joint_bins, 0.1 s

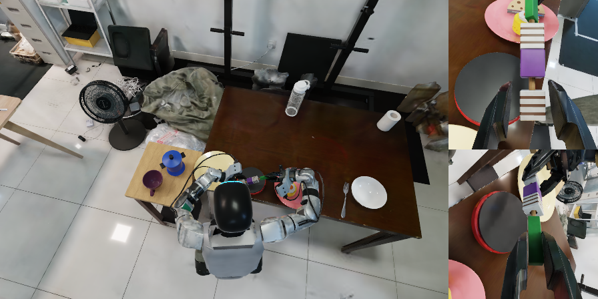R joints -34 -64 15 37 27 -72 82, 261 -188 154, 21 82 -53, 58 33 74, 15. L joints -56 24 -42 15 -29 24 -54, 264 -88 110, -11 -91 -39, -99 5 16, 38. Camera -149 32 1163, 49 -3 -87, -6 -100 0

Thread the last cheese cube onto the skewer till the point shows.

128 128 128 128 128 128 128 0 128 130 129 125 126 130 128 123
